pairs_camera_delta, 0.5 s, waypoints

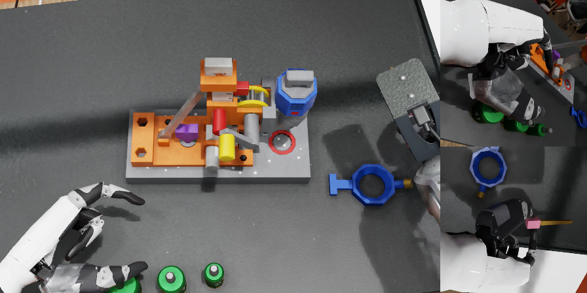R 245 -48 802, -35 -16 92, 84 -49 23, 16, tips 10 88 181, 0 120 181, -11 82 116, -28 85 117, -46 87 119. L -90 94 679, 95 2 30, 8 94 -32, 61, tips 6 -63 187, -4 -142 182, -16 -83 118, -33 -83 117, -51 -87 118. Camera 769, 0 -39 -92

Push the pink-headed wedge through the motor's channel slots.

R: position x=-51 y=+16 z=-86 rotation rx=+15.3 ry=-25.7 rz=+20.3 grip=-16 thumb thumb_x=+0 thumb_y=-1 thumb_z=+0 index index_x=+0 index_y=+0 index_z=+0 | L: position x=+0 y=+0 z=+0 rotation rx=+0.0 ry=+0.0 rz=-0.1 grip=+5 thumb thumb_x=+0 thumb_y=-1 thumb_z=+0 index index_x=+0 index_y=+0 index_z=+0
